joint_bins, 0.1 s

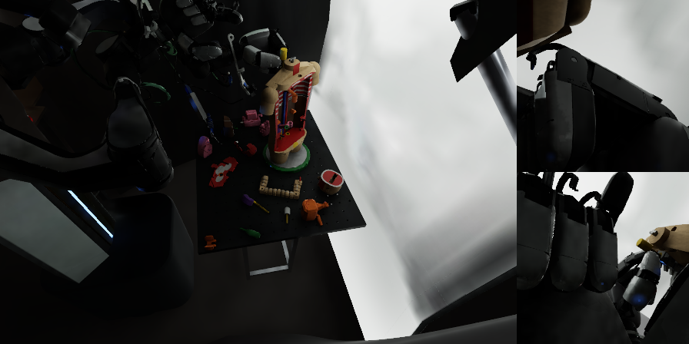R joints 5 -94 35 -111 -88 -61, 406 -46 431, 72 -49 -48, -69 -54 -48, 52, tips 49 118 76, 54 42 81, 28 80 14, 41 79 -2, 54 79 -14. L joints 17 -62 56 -62 -60 45, 545 49 318, 33 -80 51, 91 41 6, 0, tips 39 -86 69, 38 -60 71, 23 -73 15, 37 -72 0, 53 -72 -12. Camera 352 -564 630, 14 64 -76, 97 -23 -2

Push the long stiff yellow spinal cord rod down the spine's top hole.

128 128 128 128 128 128 154 128 128 128 128 128 128 128 128 128 128 128 128 128 128 128 128 128 128 128 128 128 26 128 127 129 128 129 129 128 128 128 128 128 128 128 128 128
